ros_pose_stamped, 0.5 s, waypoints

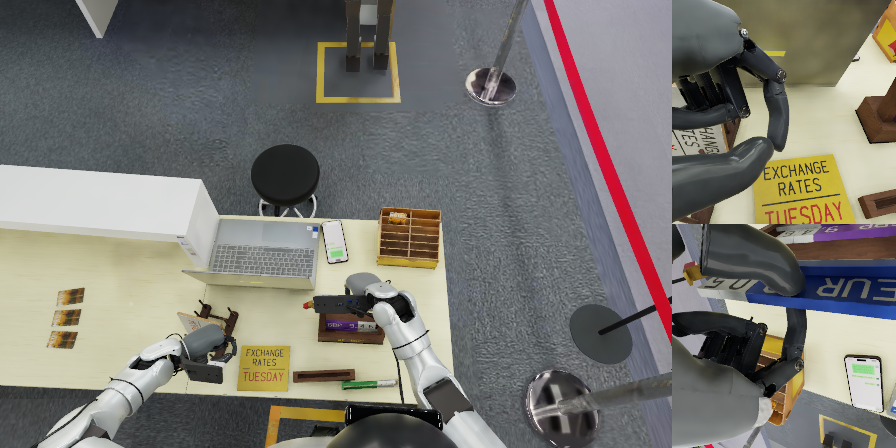R 455 31 222, -16 23 -96, 99 1 -16, 7, tips 64 101 103, 63 113 139, 46 91 76, 21 106 83, 1 113 79. L 293 325 206, -21 -58 -79, -91 42 -6, 0, tips 58 -117 75, 55 -127 120, 32 -104 59, 13 -114 66, -8 -116 61. Camera 71 36 1385, 47 3 -88, 6 -100 0
right_pose: {position: {x: 0.4552, y: 0.0313, z: 0.2220}, orientation: {x: -0.705, y: -0.695, z: -0.025, w: 0.139}}
right_gripper: {position: 0.0069}
right_thumb: {thumb_x: 0.0641, thumb_y: 0.1007, thumb_z: 0.1032}
right_index: {index_x: 0.0627, index_y: 0.1130, index_z: 0.1390}
right_middle: {middle_x: 0.0458, middle_y: 0.0906, middle_z: 0.0756}
right_ring: {ring_x: 0.0207, ring_y: 0.1058, ring_z: 0.0832}
right_little: {little_x: 0.0011, little_y: 0.1133, little_z: 0.0788}
left_pose: {position: {x: 0.2930, y: 0.3251, z: 0.2063}, orientation: {x: 0.501, y: -0.802, z: 0.198, w: 0.258}}
left_gripper: {position: 0.0000}
left_thumb: {thumb_x: 0.0580, thumb_y: -0.1169, thumb_z: 0.0746}
left_index: {index_x: 0.0549, index_y: -0.1274, index_z: 0.1201}
left_middle: {middle_x: 0.0319, middle_y: -0.1036, middle_z: 0.0591}
left_ring: {ring_x: 0.0129, ring_y: -0.1137, ring_z: 0.0661}
left_little: {little_x: -0.0083, little_y: -0.1156, little_z: 0.0611}

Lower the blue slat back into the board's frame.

right_pose: {position: {x: 0.4519, y: 0.0309, z: 0.2101}, orientation: {x: -0.704, y: -0.695, z: -0.023, w: 0.140}}
right_gripper: {position: 0.0000}
right_thumb: {thumb_x: 0.0641, thumb_y: 0.1006, thumb_z: 0.1035}
right_index: {index_x: 0.0630, index_y: 0.1137, index_z: 0.1394}
left_pose: {position: {x: 0.2929, y: 0.3250, z: 0.2064}, orientation: {x: 0.501, y: -0.802, z: 0.198, w: 0.258}}
left_thumb: {thumb_x: 0.0580, thumb_y: -0.1169, thumb_z: 0.0750}
left_index: {index_x: 0.0547, index_y: -0.1265, index_z: 0.1196}
